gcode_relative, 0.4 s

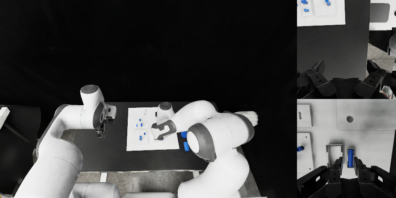R 436 -107 76, 3 -2 -100, 2 -100 2, 23. L 331 247 307, -2 1 -100, -100 1 2, 85. Camera -111 21 1093, 65 -3 -76, -2 -100 2

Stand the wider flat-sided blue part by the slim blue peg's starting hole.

T1 G91 G1 X27.3 Y39.6 Z-0.4 A0.2 B-0.1 C0.3 S23.1
